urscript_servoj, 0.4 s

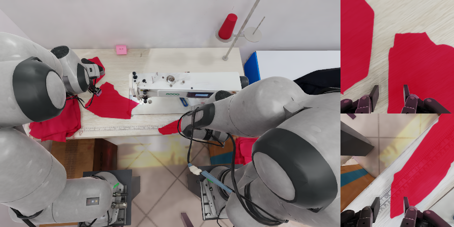R joints 45 4 -22 -171 34 176 -147, 293 -206 26, 1 3 -100, 70 71 3, 43. L joints 0 23 8 -137 -9 160 46, 489 365 19, 0 0 -100, -52 -86 0, 44. Camera 67 8 919, 30 -6 -95, -5 -100 5
servoj([0.7882, 0.0774, -0.3874, -2.9844, 0.5982, 3.0636, -2.5678]) # right
rq_move(131) # right
servoj([-0.0026, 0.4043, 0.1473, -2.3901, -0.1505, 2.7845, 0.8106]) # left
rq_move(128) # left

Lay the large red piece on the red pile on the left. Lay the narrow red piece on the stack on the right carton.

servoj([0.5857, 0.2089, -0.1309, -2.9123, 0.8404, 3.1081, -2.7684]) # right
rq_move(130) # right
servoj([0.0108, 0.4529, 0.1313, -2.3729, -0.1642, 2.8157, 0.8232]) # left
rq_move(129) # left
